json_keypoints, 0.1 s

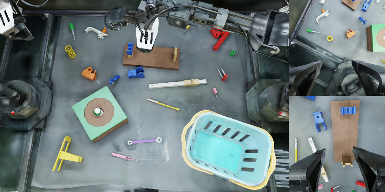R 175 12 171, 5 14 -99, 99 -11 3, 48. L 156 362 283, 12 -23 -97, -88 -48 1, 62. Camera -248 -5 862, 32 2 -95, 2 -100 -2
{"right": {"points": [169.9, -5.2, 290.2, 141.9, 15.5, 170.4, 209.1, 8.0, 172.5]}, "left": {"points": [141.7, 390.3, 398.6, 120.0, 342.9, 283.1, 191.7, 381.9, 282.5]}}

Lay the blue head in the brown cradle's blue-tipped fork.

{"right": {"points": [149.5, 9.9, 254.2, 117.6, 20.7, 134.3, 184.4, 21.9, 135.3]}, "left": {"points": [141.5, 390.4, 398.6, 119.9, 343.1, 283.0, 191.6, 382.0, 282.5]}}
